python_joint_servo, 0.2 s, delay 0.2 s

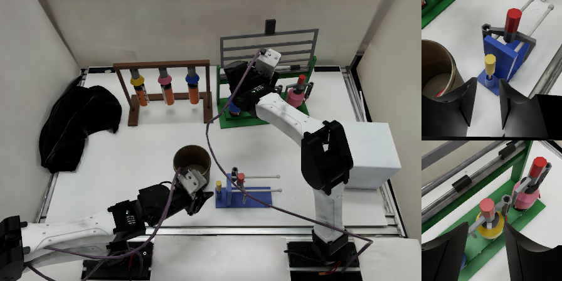R joints 32 116 97 -20 61 37, 503 -154 204, 78 -54 -30, -57 -82 -3, 46. L joints -66 47 16 16 -12 -4, 154 39 148, 58 -78 -24, -80 -60 0, 32. Camera -178 14 954, 52 1 -85, 0 -100 -2
right.servo_j([0.561, 2.033, 1.696, -0.344, 1.060, 0.640])
right.gripper.move(0.046)
left.servo_j([-1.160, 0.815, 0.281, 0.285, -0.217, -0.061])
left.gripper.move(0.032)

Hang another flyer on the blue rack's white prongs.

right.servo_j([0.567, 2.090, 1.790, -0.433, 1.130, 0.677])
